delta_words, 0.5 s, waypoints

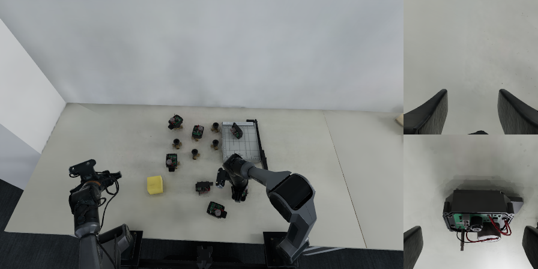R 174 921 317, 29 96 -7, 24 -1 97, 92. L -376 766 306, -26 77 59, 92 0 40, 45. Camera 937, 0 84 54, 100 0 0

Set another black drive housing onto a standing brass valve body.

R right 2 down 21 away 4 tipaway 1 tipleft 1 close 16 L right 0 tipaway 0
